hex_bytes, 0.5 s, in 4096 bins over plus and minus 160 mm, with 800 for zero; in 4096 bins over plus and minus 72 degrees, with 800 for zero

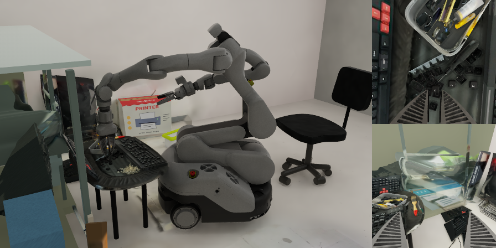R -173 624 2149, -93 36 -4, -5 -2 100, 119. L -415 788 1710, 0 100 0, 84 1 54, 20. Base. Camera 837, 0 34 94, 100 0 0

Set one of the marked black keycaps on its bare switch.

80080080080080080002F7F48148AF7E68047D5D10800800800
